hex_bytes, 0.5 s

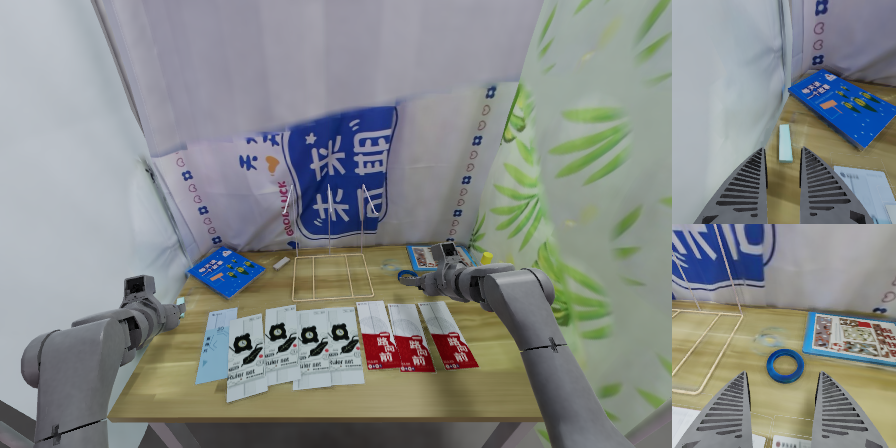R 253 593 615, -16 66 74, 98 0 21, 91. L -443 591 489, -27 66 70, 93 0 36, 46. Base. Camera 650, 0 54 84, 100 0 0

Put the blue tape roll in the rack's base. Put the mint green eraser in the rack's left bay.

85F7F396F81F77E7F640A86A8469637F57857E79DD807800800
